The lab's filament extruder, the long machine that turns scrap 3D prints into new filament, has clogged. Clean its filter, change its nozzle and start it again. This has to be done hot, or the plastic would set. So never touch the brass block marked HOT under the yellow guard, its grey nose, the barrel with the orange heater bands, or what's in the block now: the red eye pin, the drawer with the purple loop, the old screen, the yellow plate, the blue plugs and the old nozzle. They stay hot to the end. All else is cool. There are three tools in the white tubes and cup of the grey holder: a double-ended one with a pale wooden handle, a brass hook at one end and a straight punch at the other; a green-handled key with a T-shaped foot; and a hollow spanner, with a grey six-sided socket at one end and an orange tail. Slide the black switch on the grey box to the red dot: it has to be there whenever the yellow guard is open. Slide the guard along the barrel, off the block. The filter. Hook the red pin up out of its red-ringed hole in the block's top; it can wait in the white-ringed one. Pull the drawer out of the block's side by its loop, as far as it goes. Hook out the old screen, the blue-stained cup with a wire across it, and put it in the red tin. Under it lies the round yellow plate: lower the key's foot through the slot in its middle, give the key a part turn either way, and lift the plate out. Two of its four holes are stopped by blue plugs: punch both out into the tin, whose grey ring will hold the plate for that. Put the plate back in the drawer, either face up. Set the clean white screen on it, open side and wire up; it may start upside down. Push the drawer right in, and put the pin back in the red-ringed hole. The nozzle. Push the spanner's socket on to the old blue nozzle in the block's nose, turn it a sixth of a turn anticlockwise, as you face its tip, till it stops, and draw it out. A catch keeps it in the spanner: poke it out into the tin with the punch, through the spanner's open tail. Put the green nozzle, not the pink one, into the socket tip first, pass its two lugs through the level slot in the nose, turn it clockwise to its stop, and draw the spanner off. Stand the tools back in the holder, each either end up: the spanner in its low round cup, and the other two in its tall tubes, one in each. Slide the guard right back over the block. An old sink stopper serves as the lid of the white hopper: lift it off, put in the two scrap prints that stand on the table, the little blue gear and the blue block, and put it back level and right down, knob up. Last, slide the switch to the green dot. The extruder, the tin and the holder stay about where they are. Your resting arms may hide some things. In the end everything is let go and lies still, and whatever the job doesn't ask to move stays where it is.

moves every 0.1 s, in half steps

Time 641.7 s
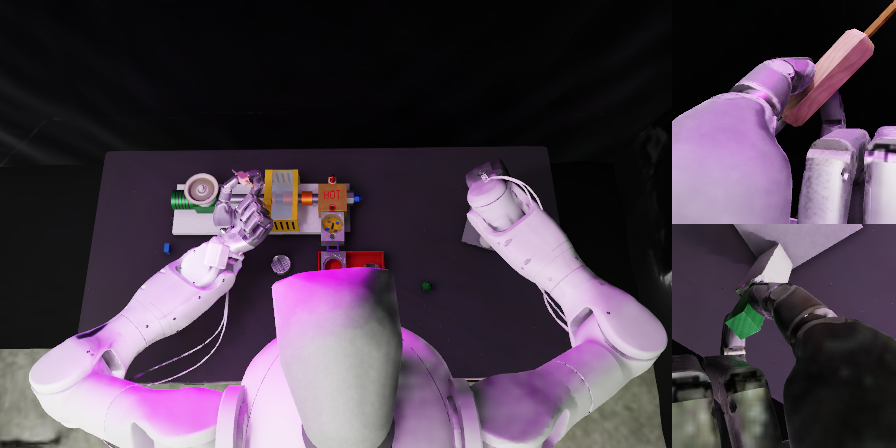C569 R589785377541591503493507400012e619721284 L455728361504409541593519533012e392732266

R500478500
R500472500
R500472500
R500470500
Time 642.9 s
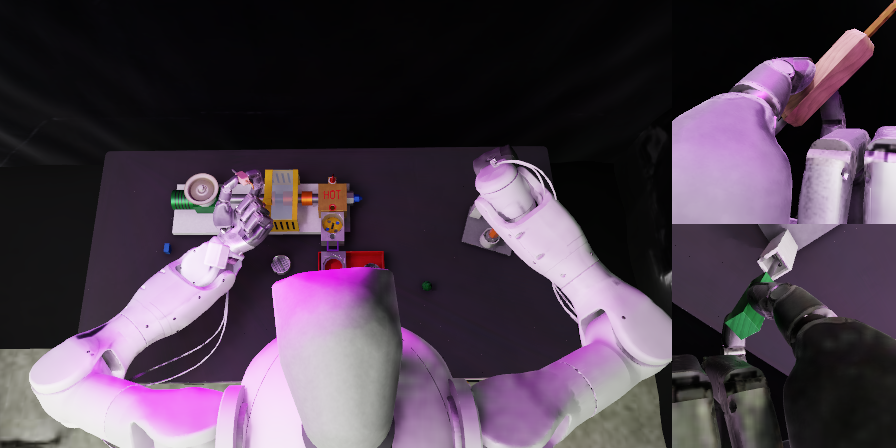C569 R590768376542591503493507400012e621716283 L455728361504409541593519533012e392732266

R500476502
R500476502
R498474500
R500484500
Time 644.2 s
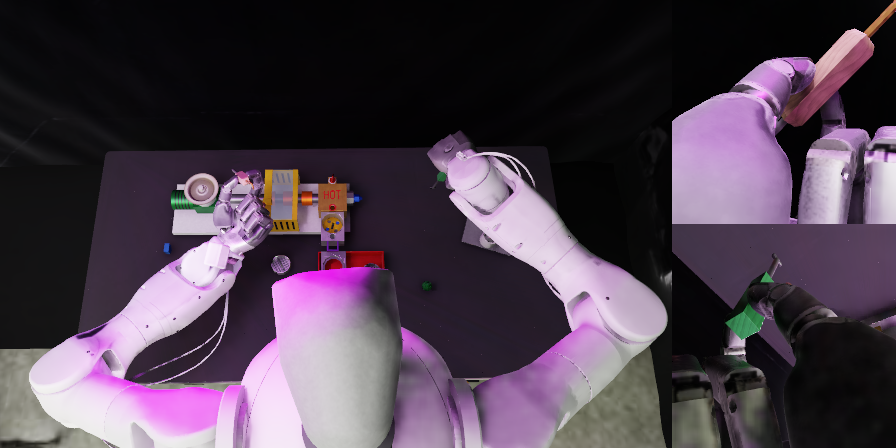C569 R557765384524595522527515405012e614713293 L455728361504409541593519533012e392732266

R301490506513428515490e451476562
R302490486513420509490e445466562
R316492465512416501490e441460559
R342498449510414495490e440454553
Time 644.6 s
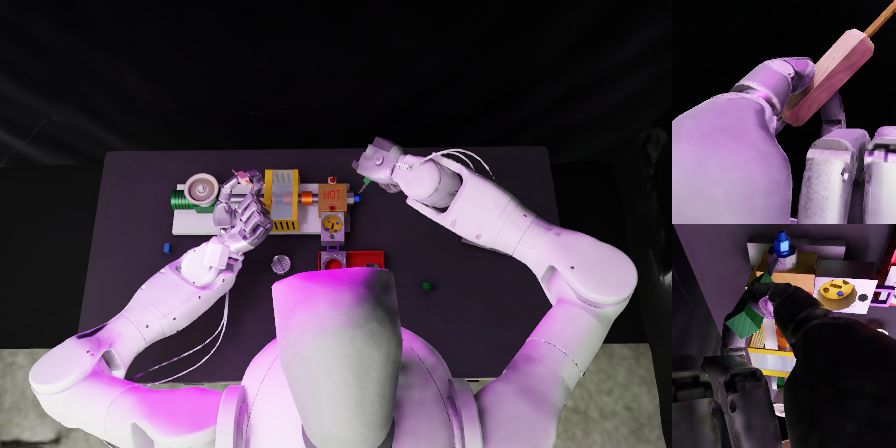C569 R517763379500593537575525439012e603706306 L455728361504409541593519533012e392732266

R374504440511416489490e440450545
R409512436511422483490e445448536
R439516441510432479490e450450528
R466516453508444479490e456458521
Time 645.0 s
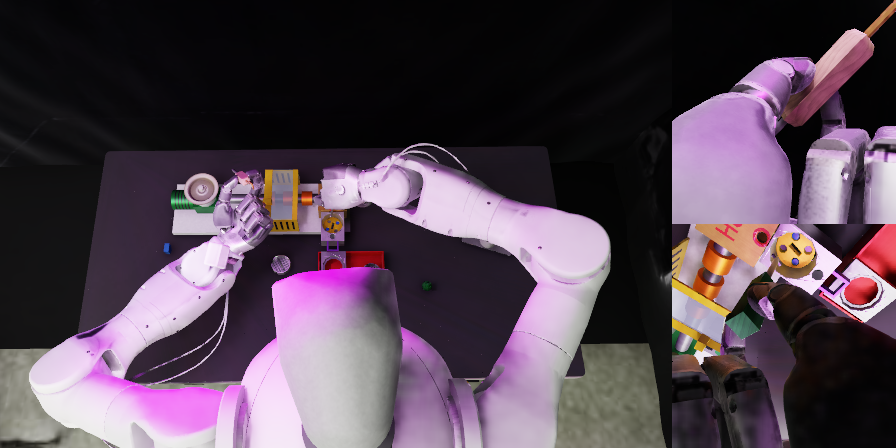C569 R500766367490591541598516489012e592696313 L455728361504409541593519533012e392732266

R484512469505460484490e469468514
R493508481503478490490e481480507
R498502494500492496490e492492503
hold
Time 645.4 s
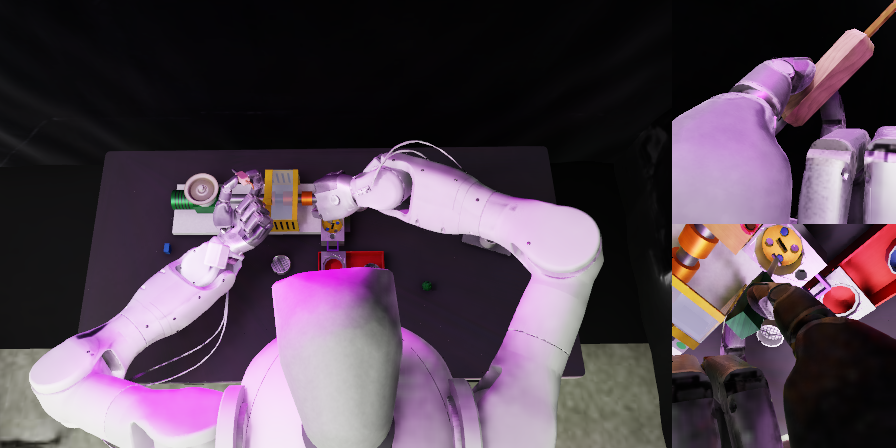C569 R498767363490591541599510504012e588692314 L455728361504409541593519533012e392732266

hold
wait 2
R498508502500502498490
R498516506498504494490
R500524506498504496490e475482508
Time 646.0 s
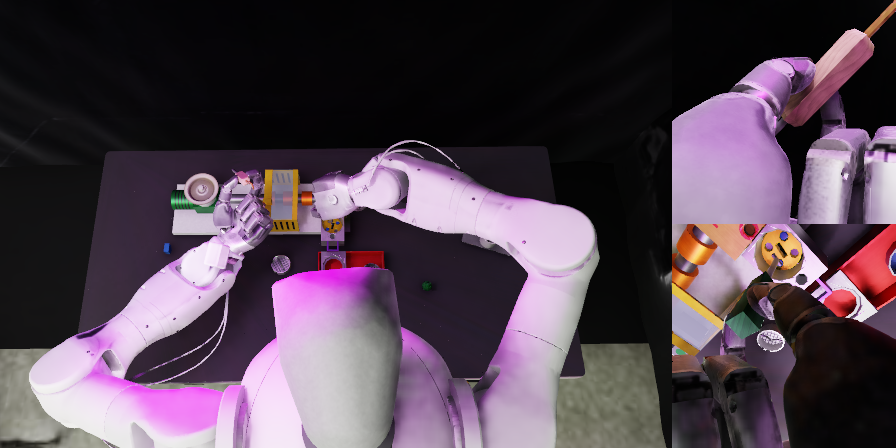C569 R498770364492591541600507502012e586692315 L455728361504409541593519533012e392732266

R500526502e475480508
R500524502
R498524500
R500520500
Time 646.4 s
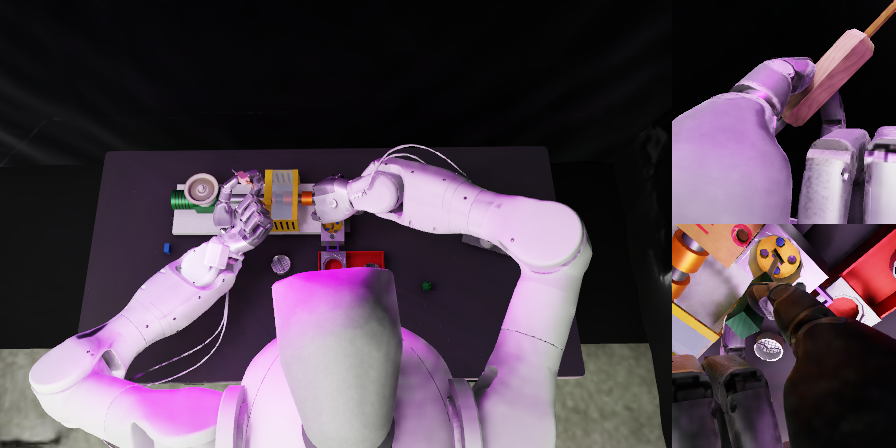C569 R498775364493591540600507501012e583691316 L455728361504409541593519533012e392732266

R500518500e482488505
R500518500e478484504
R498514502
R500512502500502498490
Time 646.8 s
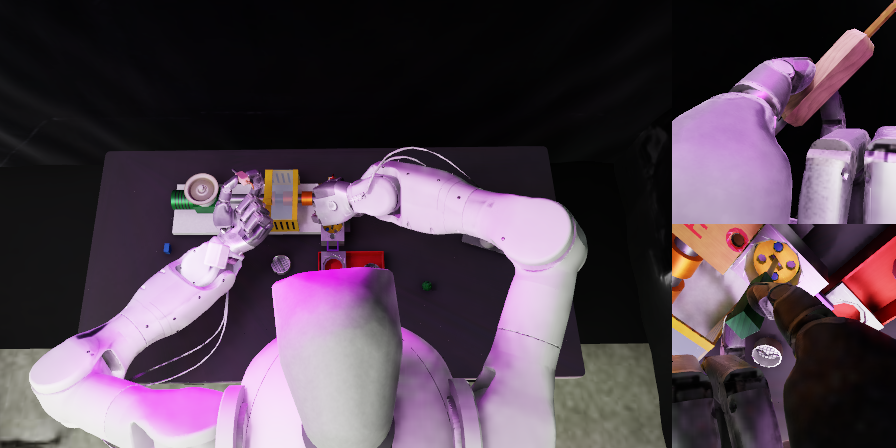C569 R498778364493591540600507501012e581689317 L455728361504409541593519533012e392732266

R500512500500504500490
R500506500500516500490
R500502500500526500490e498490500
R500500500502534500490
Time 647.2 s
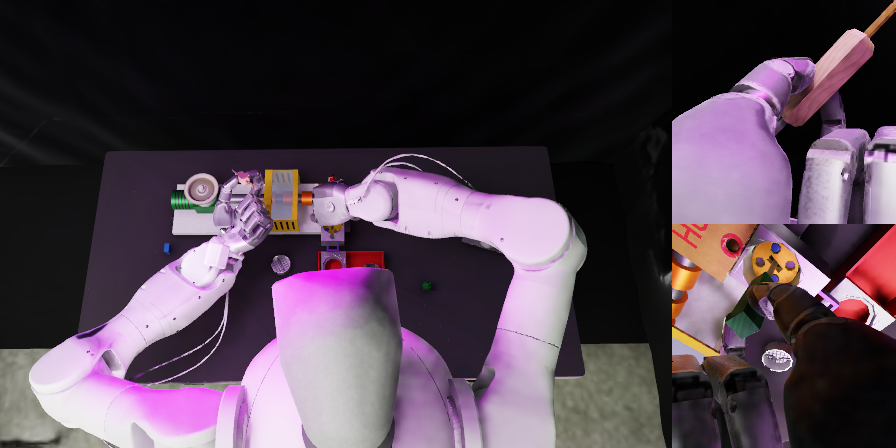C569 R498780364499591541599507487012e580689317 L455728361504409541593519533012e392732266

R500500498502538500490
R500498498500538500490
R500500498500538500490
R500500498502538500490
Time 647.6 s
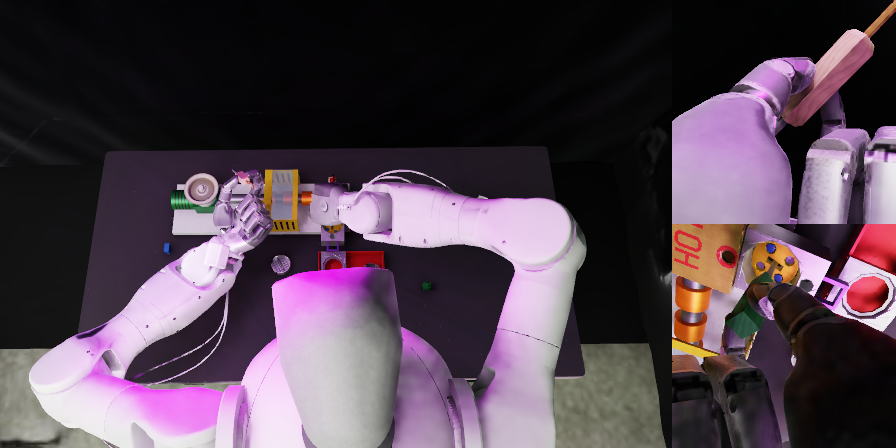C569 R498779364511591540591507459012e580690317 L455728361504409541593519533012e392732266

R500500498502538500490
R500500498500538500490
R500500498500538500490
R500500498502538500490
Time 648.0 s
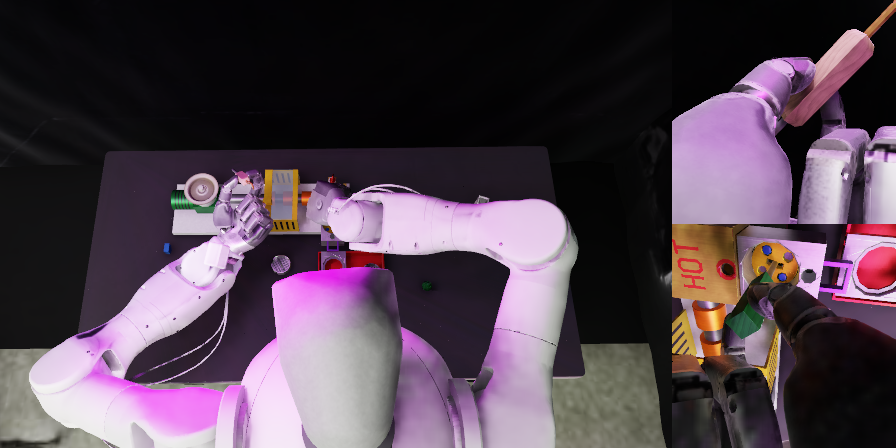C569 R499779364522591536575508434012e579693318 L455728361504409541593519533012e392732266

R500500498502538500490
R500500498500532500490
R500502498500526500490
R500496498500516500490e500522500
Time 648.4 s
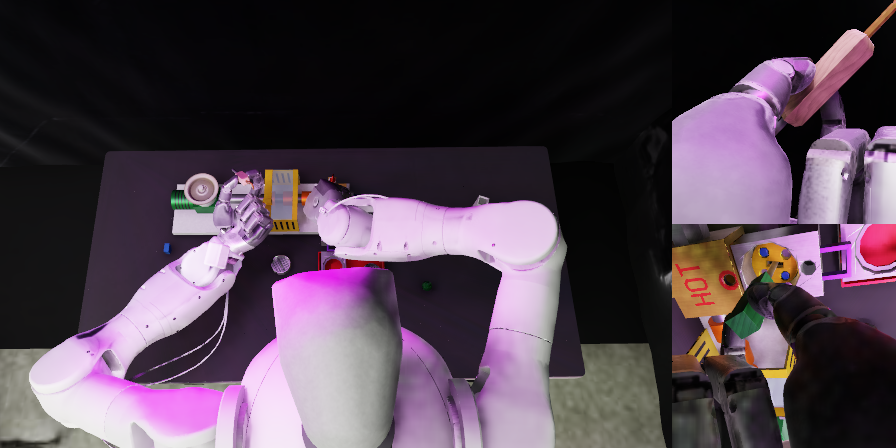C569 R499779363529591531559508420012e577697318 L455728361504409541593519533012e392732266

R498492500500506500490e506516498
R500488500
R500486500
R500480500
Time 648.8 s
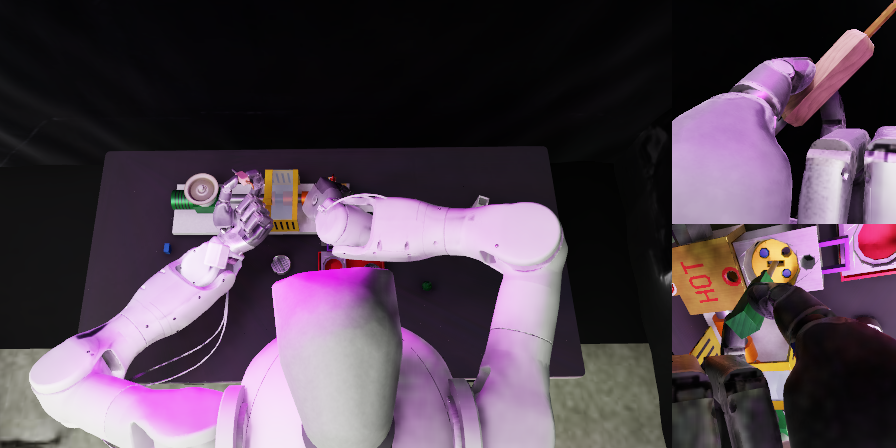C569 R499776363530591530558508419012e578698318 L455728361504409541593519533012e392732266

R500474500
R500472500
R500472500
R502474500
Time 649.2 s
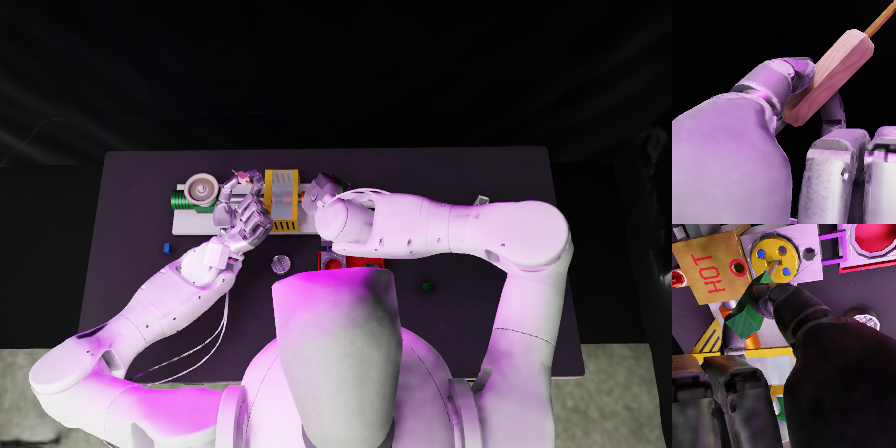C569 R499771363530591530558508419012e579695318 L455728361504409541593519533012e392732266

R502476502
R500488502e506506498
Re504510500
hold
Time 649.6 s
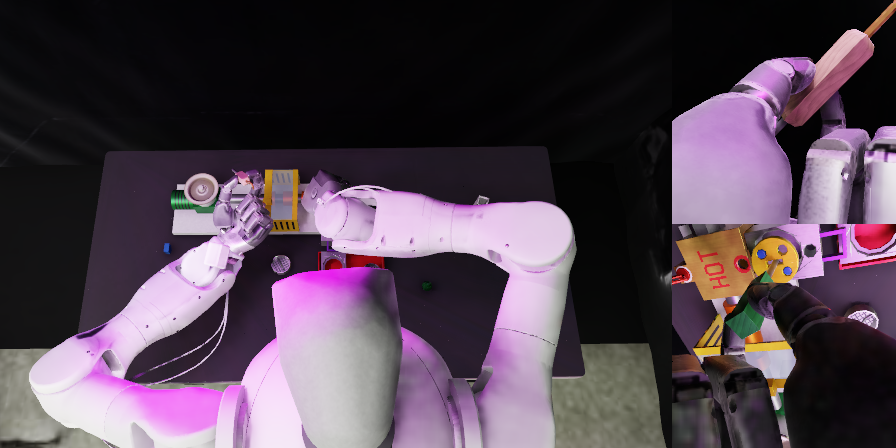C569 R499769363530591530558508419012e580695318 L455728361504409541593519533012e392732266

hold
hold
R501494490500496500490
R501490482500492500490
R502490478502490500490
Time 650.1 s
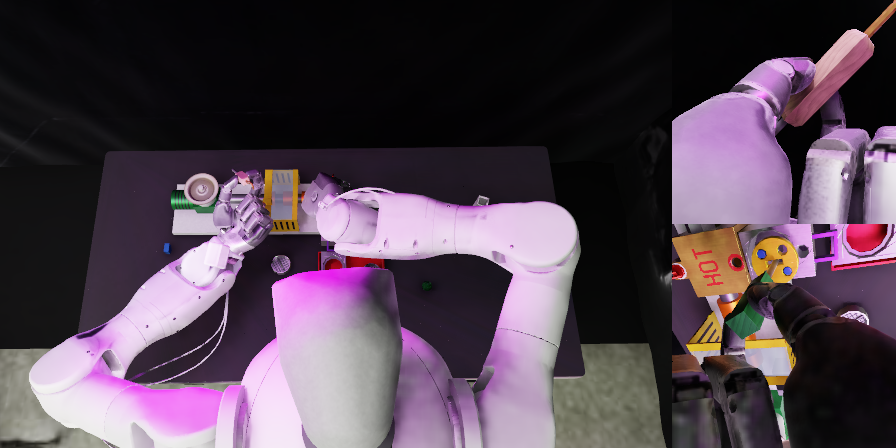C569 R499767361529591531561508421012e581694317 L455728361504409541593519533012e392732266

R502492474502488500490
R500492474500486500490
R500492476500488500490
R502492480500490500490
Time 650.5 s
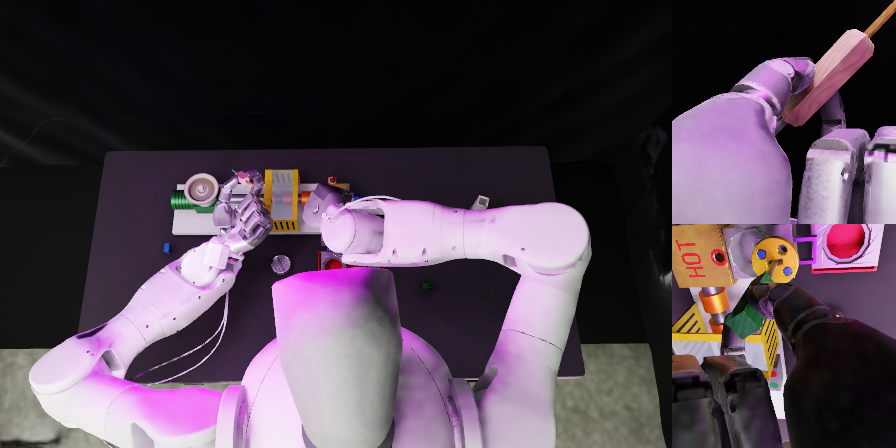C569 R499766355526590534568508427012e584692316 L455728361504409541593519533012e392732266

R502496478500490500490e516508495
R500500474500488500490e519512493
R500502472500486500490
R500500476500488500490
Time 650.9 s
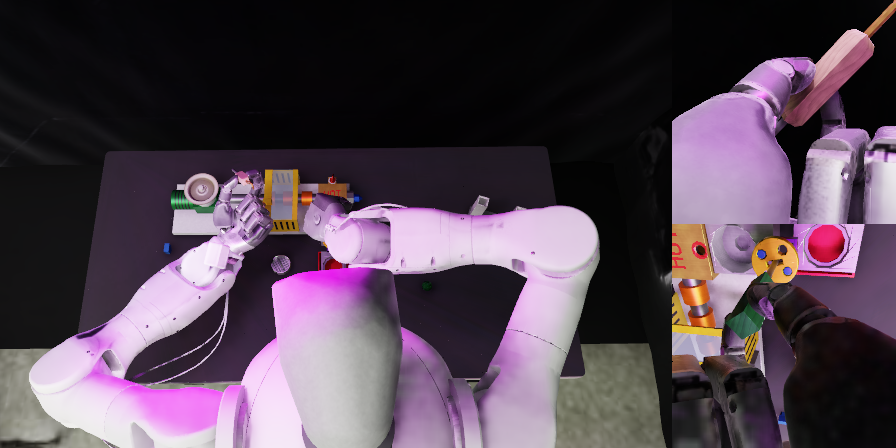C569 R499765350522590536574508434012e587693315 L455728361504409541593519533012e392732266

R502500478500490500490
R502500480500490500490
R501500488
R499502490500496500490
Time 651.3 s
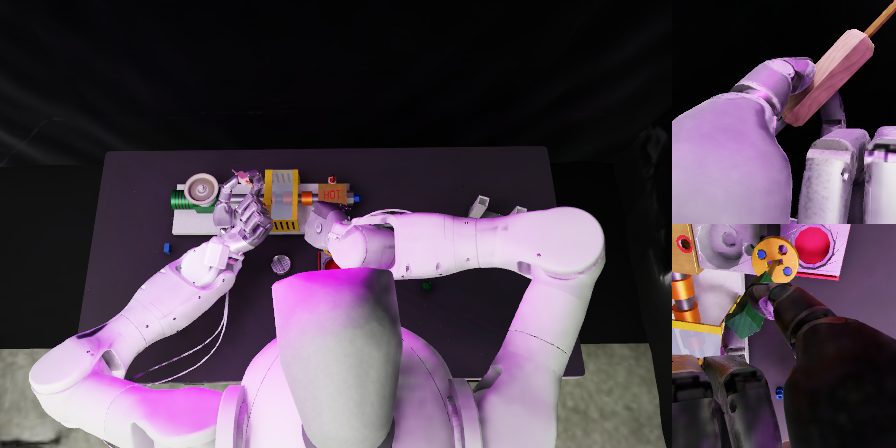C569 R499766346520590537578508438012e589692314 L455728361504409541593519533012e392732266

R499504486502494500490e510514497
R501506486502492500490e512516495
R501506486500494500490
R501504488500494500490
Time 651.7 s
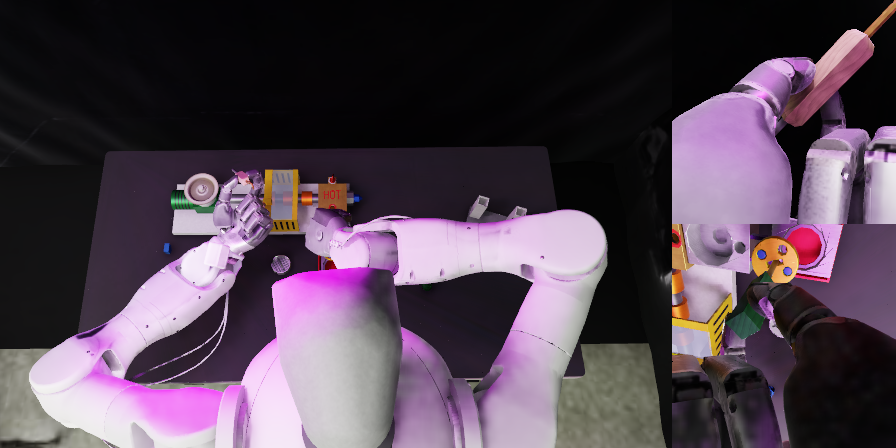C569 R499767343518590539581509442012e591694314 L455728361504409541593519533012e392732266

R501504490
R501504492500496500490
R499504492500496502490
R499502492500496502490
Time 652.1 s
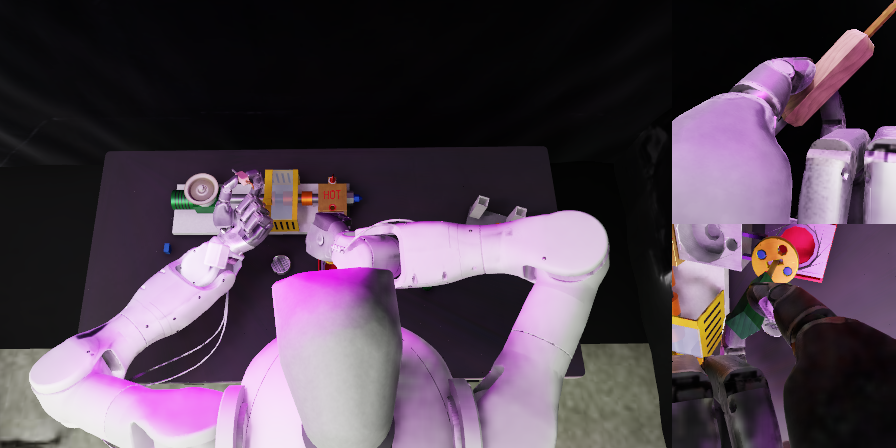C569 R499767341517590540583509445012e591694313 L455728361504409541593519533012e392732266

R501502492
R500502494500496500490e506512498
R500502494e506514498
R500502496
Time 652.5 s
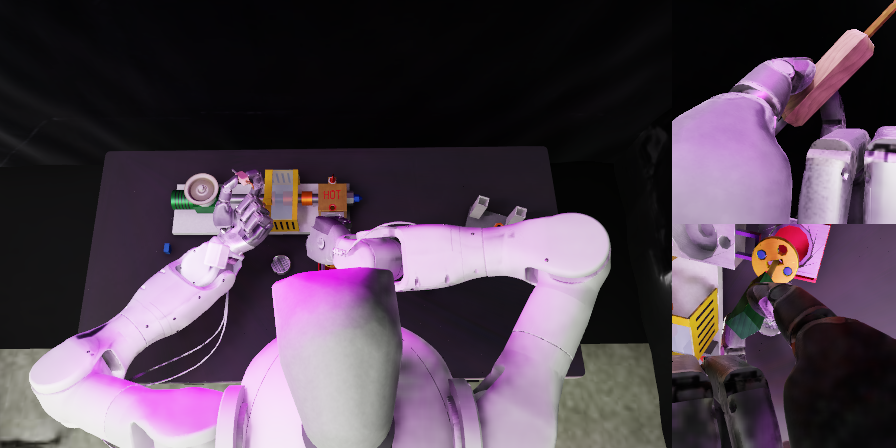C569 R499768340516590540584509446012e592696313 L455728361504409541593519533012e392732266

R500502496500498500490
R500502496
R500504494500496500490
R500504494
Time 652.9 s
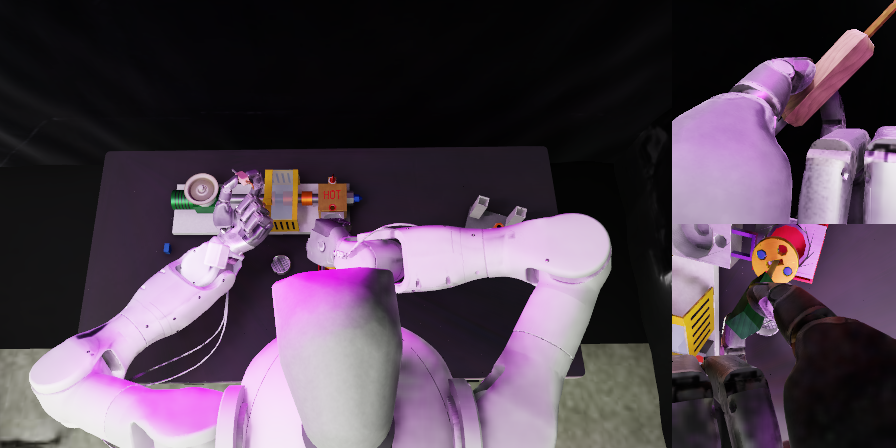C569 R499768339515590540585509448012e593696313 L455728361504409541593519533012e392732266

R500502494
R500502494500498500490
R500504494500496500490
R498502496
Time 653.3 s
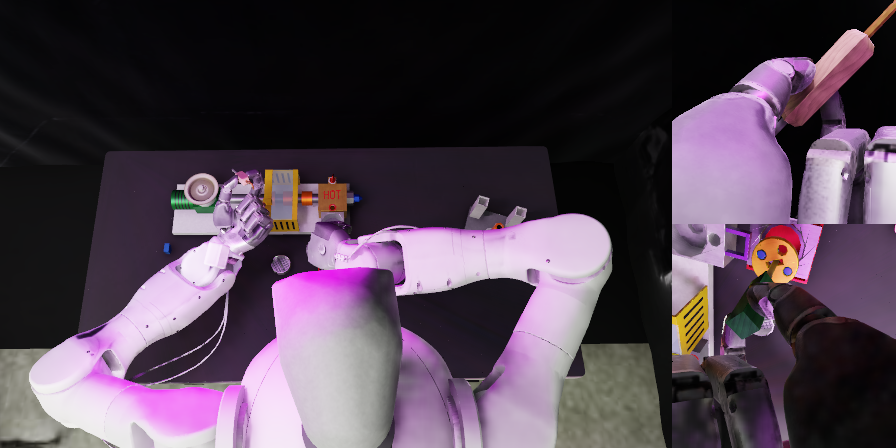C569 R499769338514590540586509450012e593696312 L455728361504409541593519533012e392732266

R500500500e502512498
Re502512498
hold
hold
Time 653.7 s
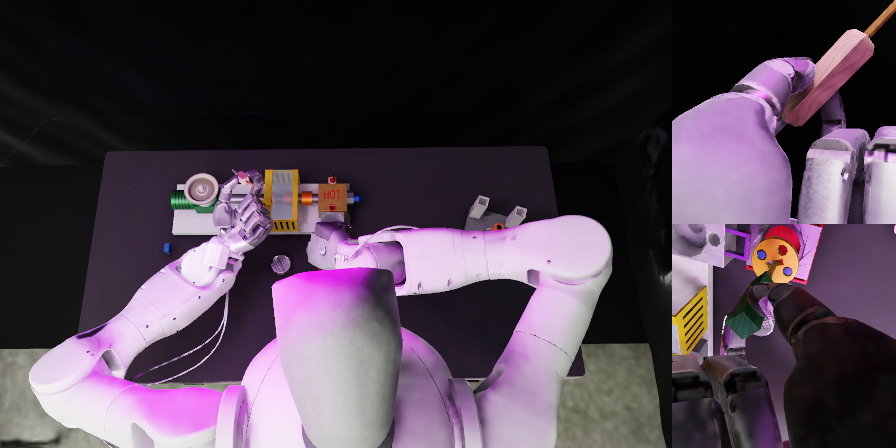C569 R499769338514590540586509450012e594697312 L455728361504409541593519533012e392732266

hold
hold
R502508502
R506514502500498498490
R504518502
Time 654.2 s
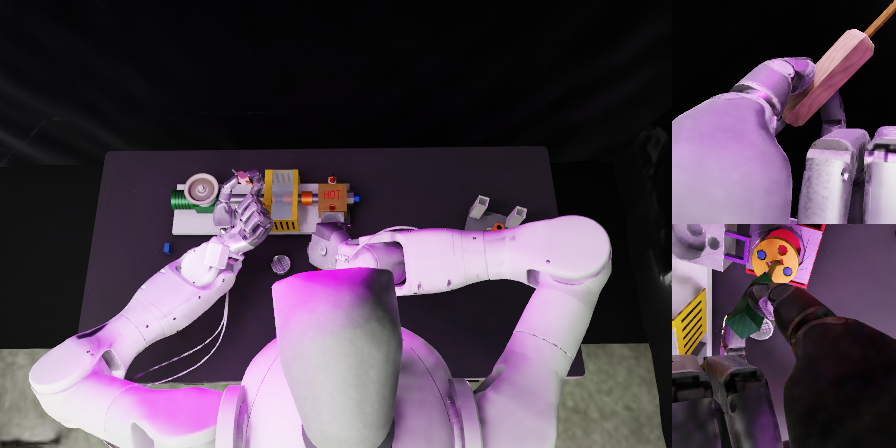C569 R500771338514590541586509450012e593698312 L455728361504409541593519533012e392732266

R500518500
R500520498
R500520500
R500518500
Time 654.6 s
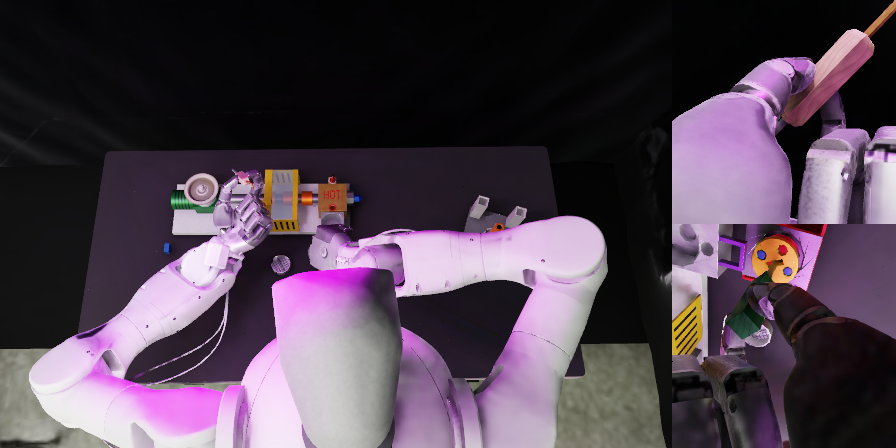C569 R500775338515590541587508451012e593699313 L455728361504409541593519533012e392732266

R498518500
R498518500
R500518498
R500516498
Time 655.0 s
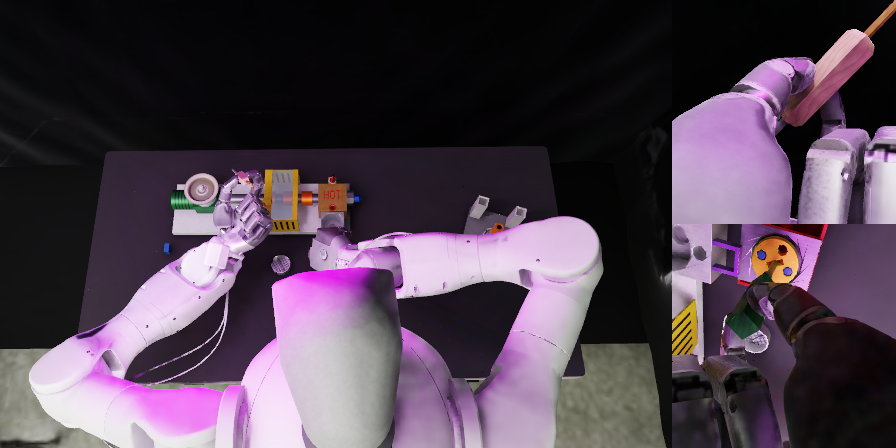C569 R500779338515590541587508451012e592701313 L455728361504409541593519533012e392732266

R500516500500496500490
R500508500500484500490
R500502500498476500490e508492497
R500500502498470498490e508484497
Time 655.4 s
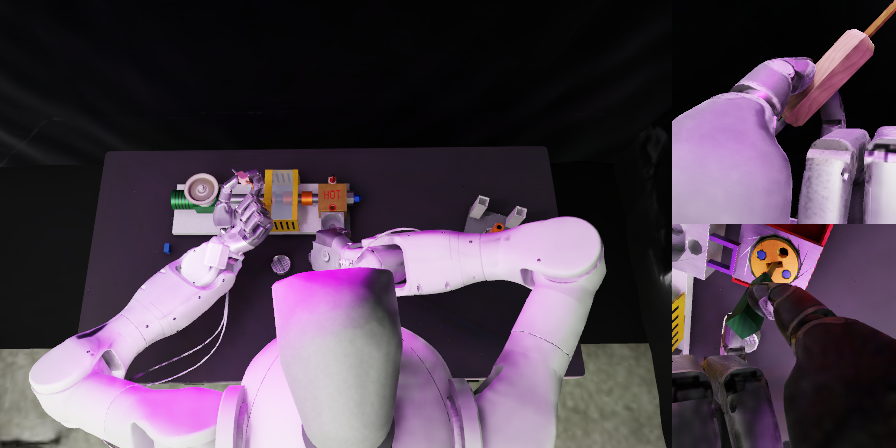C569 R499780338509590542592508463012e593700313 L455728361504409541593519533012e392732266

R500500502498464498490
R500500502500462500490
R500500502500462500490
R500500500498462500490e488460503
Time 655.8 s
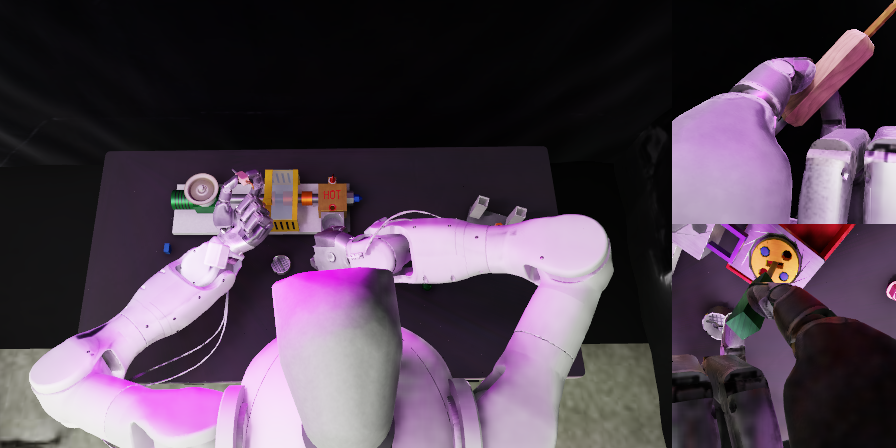C569 R499780338497591542599508490012e593695312 L455728361504409541593519533012e392732266

R500500502500462500490e479456506
R500498502500462498490
R500500500498462498490
R500500500500462500490
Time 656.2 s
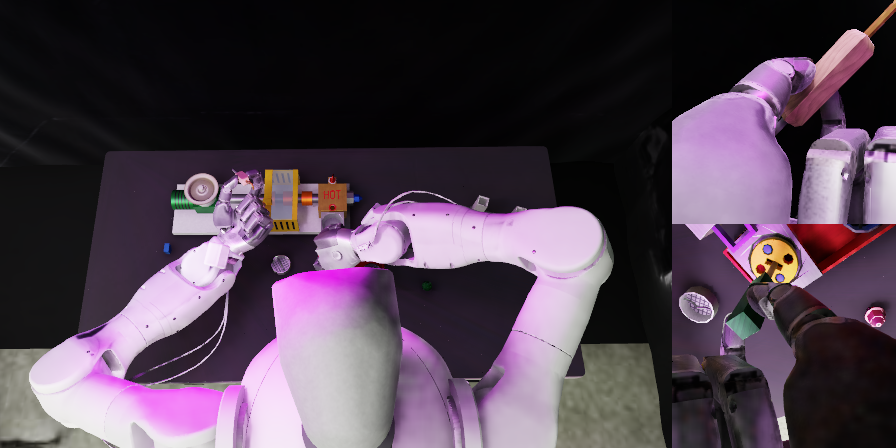C569 R499780339486591539598507519012e590689313 L455728361504409541593519533012e392732266

R500500500500462500490e469468508
R500500500498462500490e459460511
R498498500500462498490
R500500500500464498490
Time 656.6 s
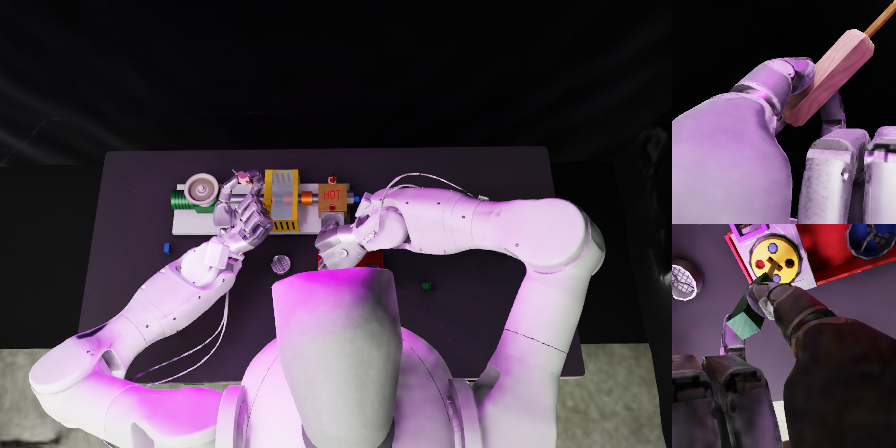C569 R499780339476591533589507545012e583684315 L455728361504409541593519533012e392732266

R500500500500464500490
R500502498500470500490e455474506
R500502498500478500490e449466506
R500494500500488500490
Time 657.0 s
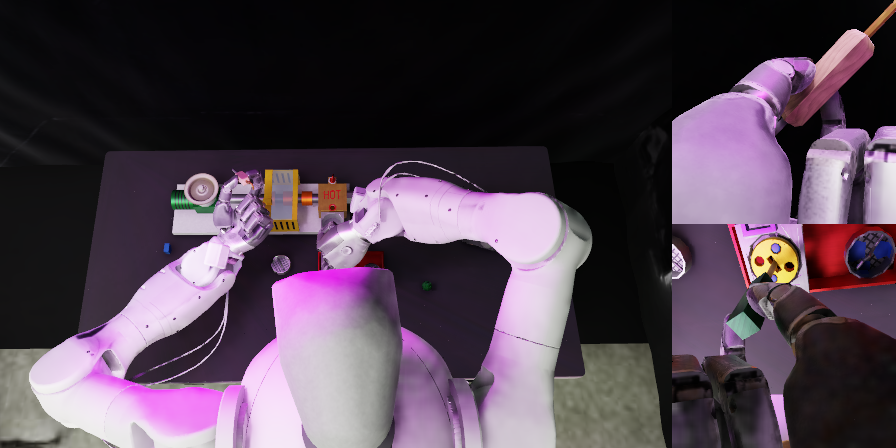C569 R499780339470591528579507561012e576680316 L455728361504409541593519533012e392732266

R498488500
R500486500
R500486500e480472496
R500484500e476468494
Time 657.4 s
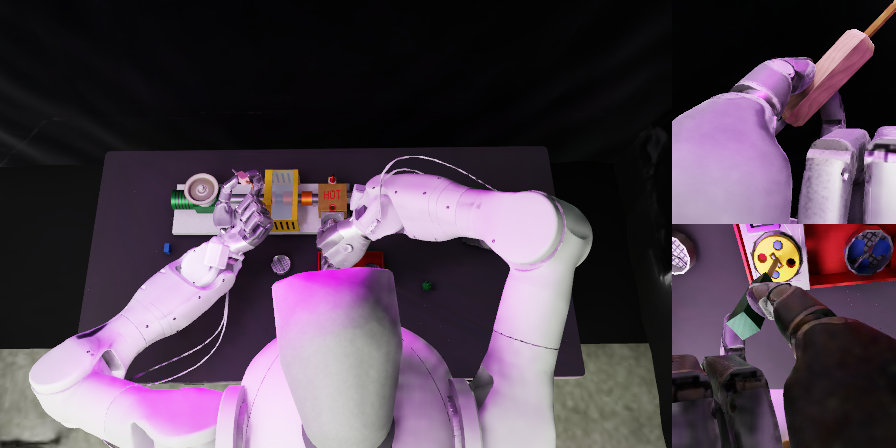C569 R499777339469591527578508562012e575677315 L455728361504409541593519533012e392732266

R500480500
R500476500
R500474500
R500472500
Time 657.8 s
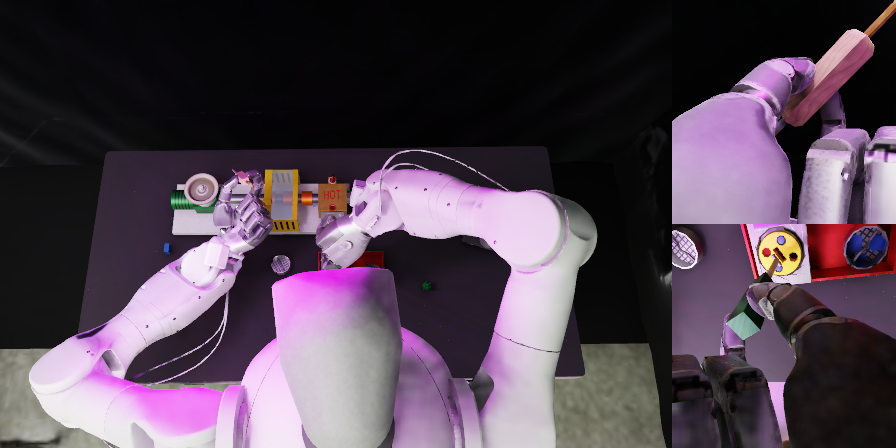C569 R499772339469591528578508562012e574672314 L455728361504409541593519533012e392732266

R500472500e491472489
R500476500e489472489
R500480498
R502488498
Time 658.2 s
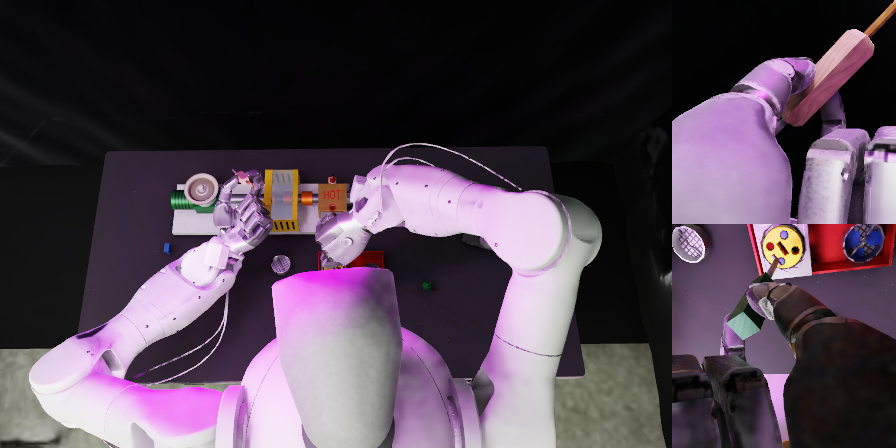C569 R499767339469591528578508562012e573668312 L455728361504409541593519533012e392732266

hold
hold
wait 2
R502502500498502500490e506504500
R512502501496508506490e528514500
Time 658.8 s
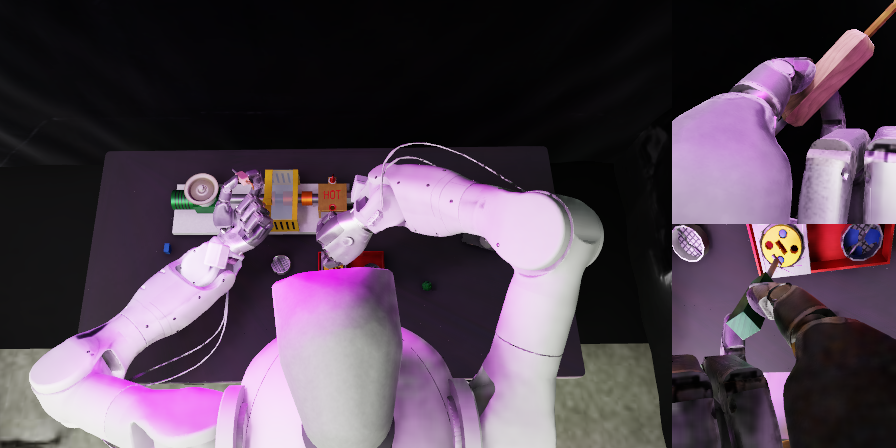C569 R500767339469591527579509561012e575669312 L455728361504409541593519533012e392732266

R524502504491518511490e556526497
R536502505487528513490e581538492
R548504506485534515490e596548482
R558506507483538517490e603554470
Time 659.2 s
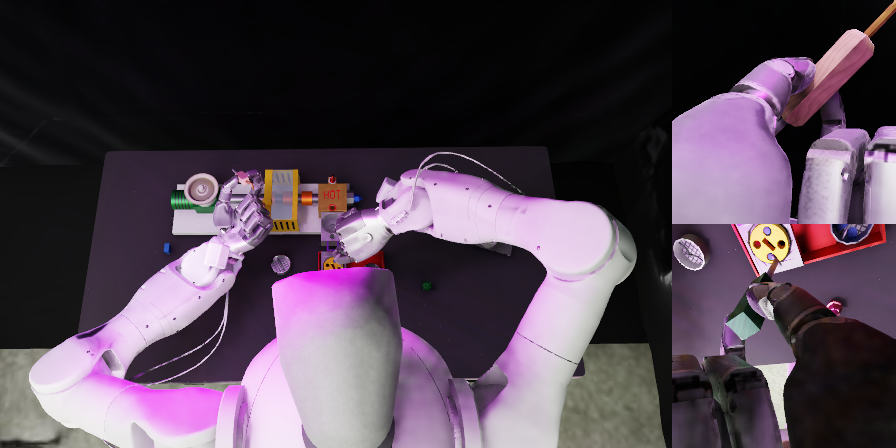C569 R508767340465590525588522542012e592677309 L455728361504409541593519533012e392732266

R568510505483540517490e604558458
R572512504485538515490e597556448
R570512502485536511490e585550445
R562510499487532509490e569540445
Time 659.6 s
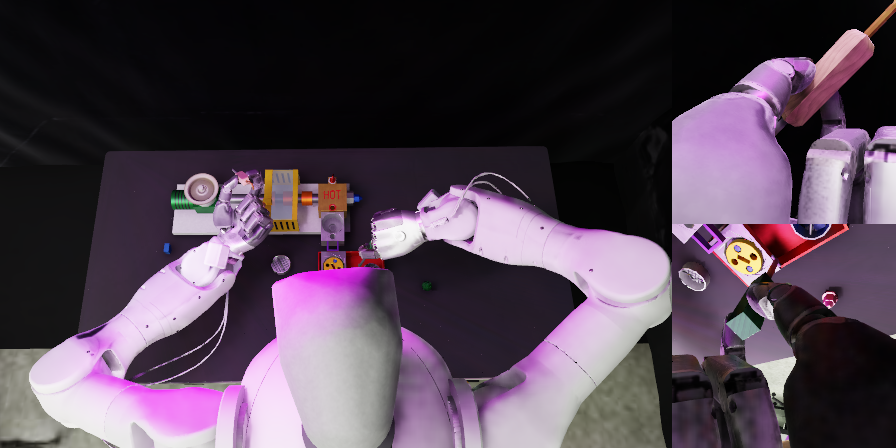C569 R522769340463589525593534514012e610687299 L455728361504409541593519533012e392732266

R550508498492526505490e550530454
R532506501494516504490e528518470
R512502501498506502490e511508489
hold
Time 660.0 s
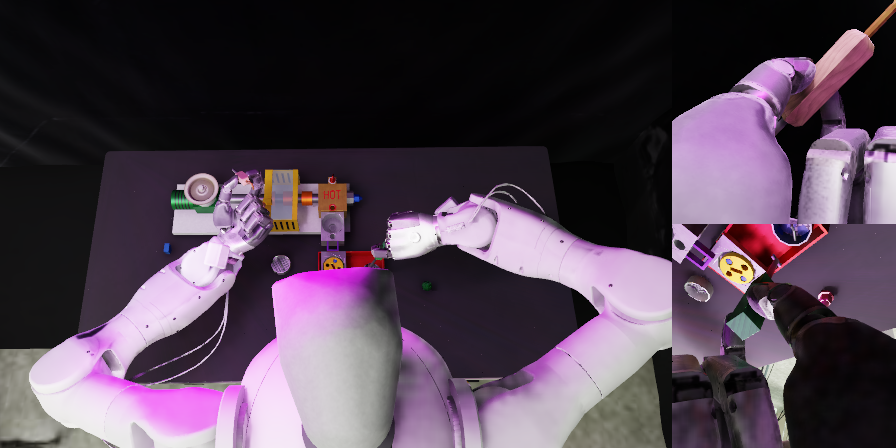C569 R527770340463589526593537504012e616691293 L455728361504409541593519533012e392732266

hold
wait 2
L524528498488506495490e508514501
L589598485459522485490e526544502
L660662453430540474490e548576498
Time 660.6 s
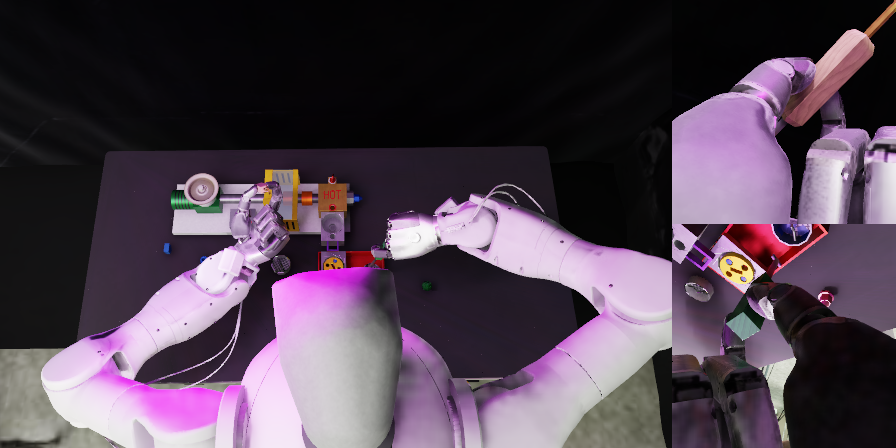C569 R527770340464590526593537504012e616691293 L468742359503420559597517518012e395738266

L700676414418550467490e563590485
L691640395428548466490e564582477
L629580416454534474490e546554482
L551526464481514488490e519520491
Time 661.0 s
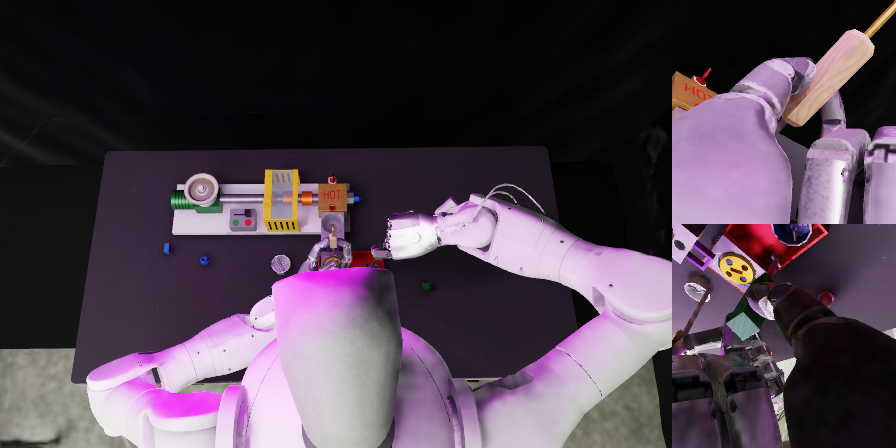C569 R527770340464590526593537504012e616691293 L500766342511450586599498486012e406752263

L508504495
L500500500
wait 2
L500514500e504504500
L500538500e514512499
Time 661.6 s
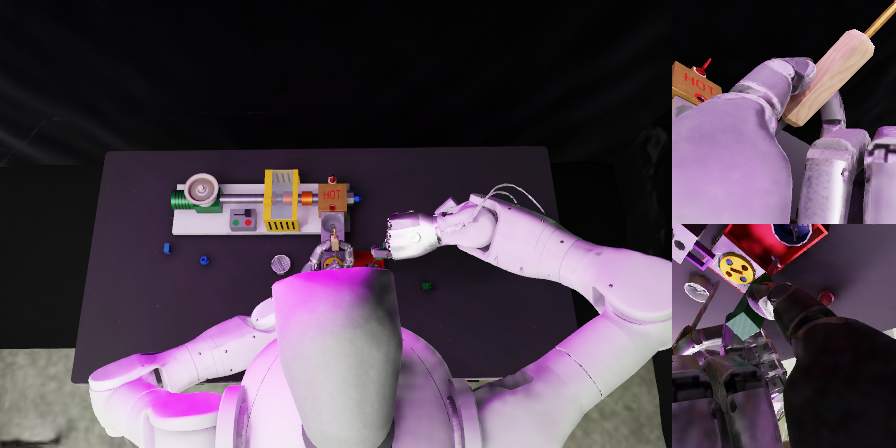C569 R527770340464590526593537504012e616691293 L500769342511451586599498486012e406752262

L502540500e516514499
L502520500e508506501
hold
hold
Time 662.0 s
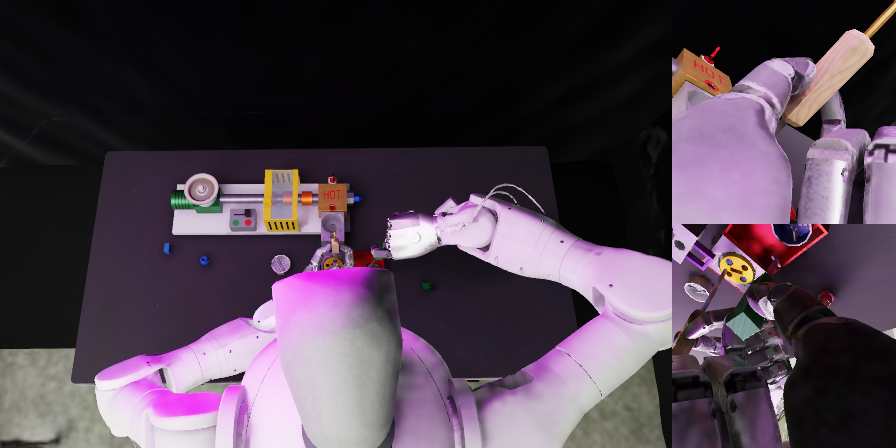C569 R527770340464590526593537504012e616691293 L501773342511451586599498485012e408754262

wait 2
L502504500500502502490
L502510502498506504490
L502514504498506502490
L500516504
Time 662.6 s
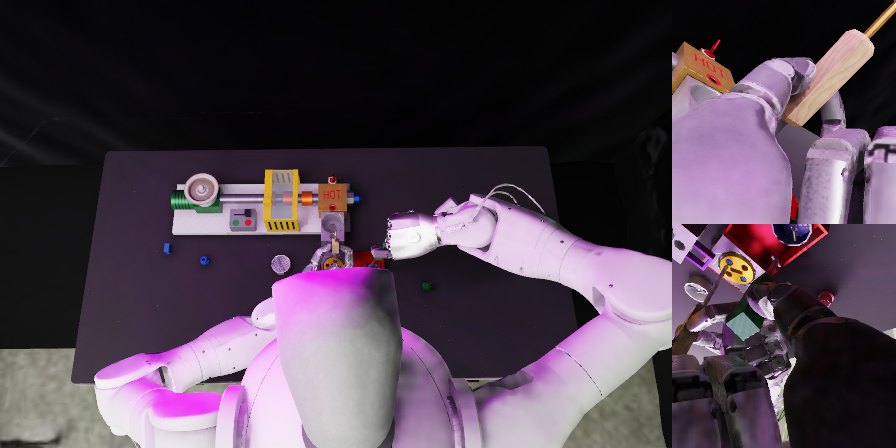C569 R527770340464590526593537504012e616691293 L501775343515452587598499483012e408754263

L502516500
L500516500
L500514500
L500514498
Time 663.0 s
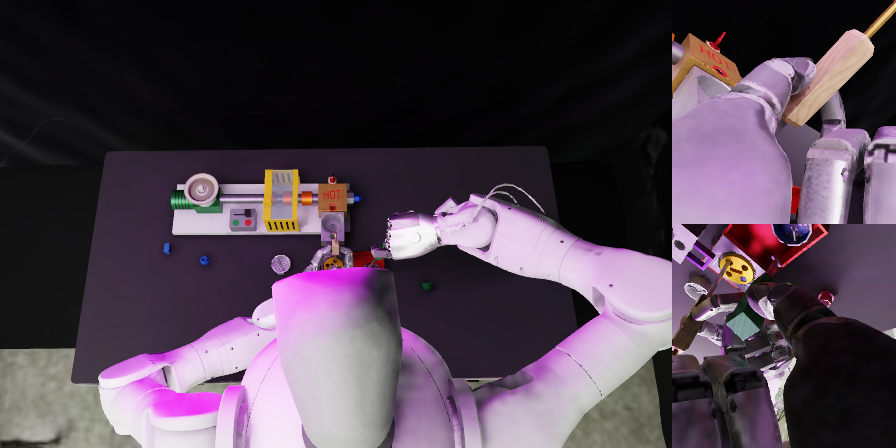C569 R527770340464590526593537504012e616691293 L501778343515452587598499482012e409755263

L500512498
L502508500
hold
hold
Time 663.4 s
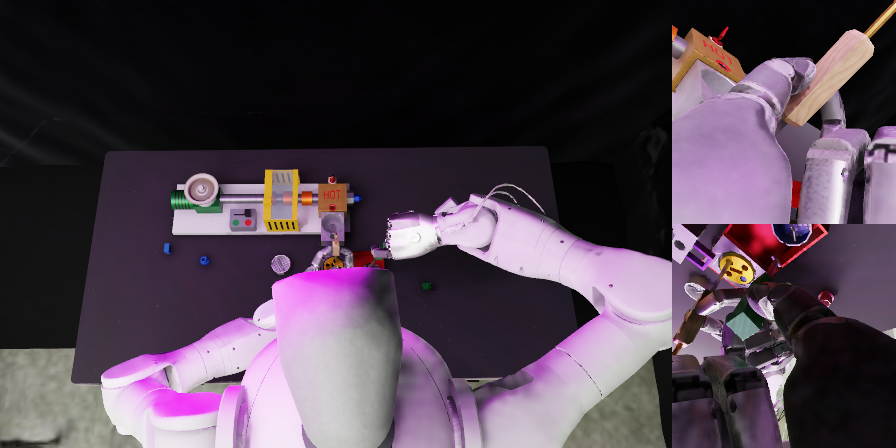C569 R527770340464590526593537504012e616691293 L501780343515452587598498483012e410755263

L500492500
L500484500
L498478500
L498476498
